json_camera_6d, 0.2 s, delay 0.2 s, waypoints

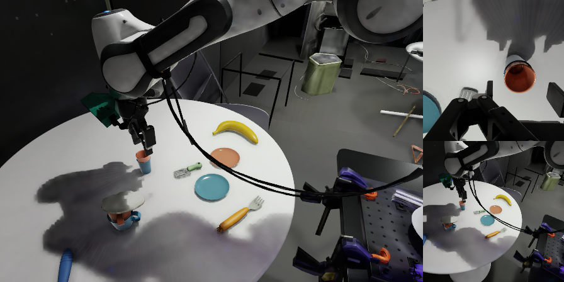R -196 18 702, 2 80 60, -66 -45 61, 66. Camera 533, 0 -80 -60
{"arm": {"position": [-0.196, 0.018, 0.702], "rotation": [-0.754, 0.406, -0.516, -0.656, -0.445, 0.609], "gripper": 0.066}}

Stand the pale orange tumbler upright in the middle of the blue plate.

{"arm": {"position": [-0.200, 0.034, 0.714], "rotation": [-0.754, 0.400, -0.521, -0.657, -0.457, 0.600], "gripper": 0.066}}
